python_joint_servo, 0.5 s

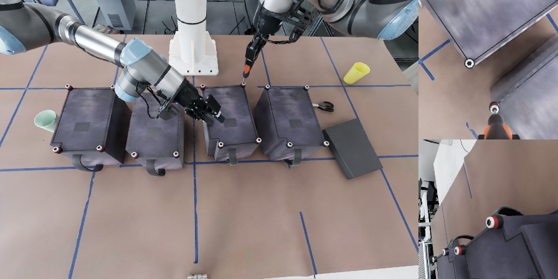R joints 30 -48 80 -27 99 108, 512 73 191, 36 72 -60, -26 -54 -80, 56. L joints -36 -121 -132 -59 -118 -118, 336 198 292, -4 -5 -100, 80 -60 0, 33. Camera 807 9 705, -40 7 -91, 6 100 5
right.servo_j([0.530, -0.845, 1.398, -0.475, 1.725, 1.886])
right.gripper.move(0.056)
left.servo_j([-0.637, -2.116, -2.298, -1.035, -2.063, -2.059])
left.gripper.move(0.033)

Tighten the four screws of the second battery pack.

right.servo_j([0.528, -0.845, 1.389, -0.470, 1.724, 1.885])
left.servo_j([-0.630, -2.103, -2.288, -1.058, -2.058, -2.063])
left.gripper.move(0.010)
